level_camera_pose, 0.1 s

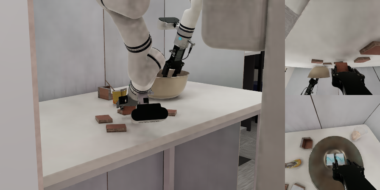R 109 244 1524, -26 91 31, 77 0 64, 46. L -34 284 1179, -15 51 85, -98 0 -18, 55. Camera 326, 0 21 98, 100 0 0
R527561631474591531577500564046 L492571545485551585402500482055

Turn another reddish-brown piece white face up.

R527561631474591531577500564045 L492574544485551585402500482054
